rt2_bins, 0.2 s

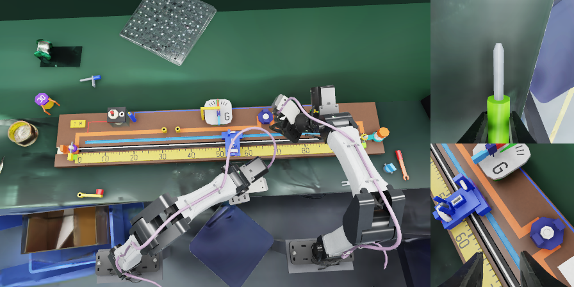R 395 -179 162, 27 62 -74, 83 -53 -14, 27. L 210 -54 25, 0 -9 -100, -99 -16 2, 13. Camera 81 24 1084, 27 -1 -96, -5 -100 0

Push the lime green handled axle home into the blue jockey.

0 128 128 128 128 128 128 176 128 128 127 129 128 128 255
